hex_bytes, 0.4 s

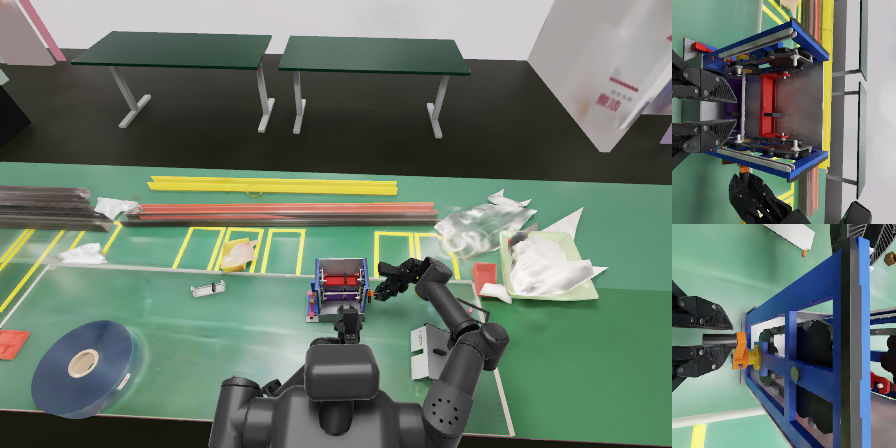R 181 1184 613, -50 86 -2, -3 1 100, 18. L 47 1107 513, -3 47 88, 100 0 4, 23. Camera 1324, 1 77 64, 100 -1 0

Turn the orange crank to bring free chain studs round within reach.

8168A27DE7F68007FFE82800800800800800800C7F
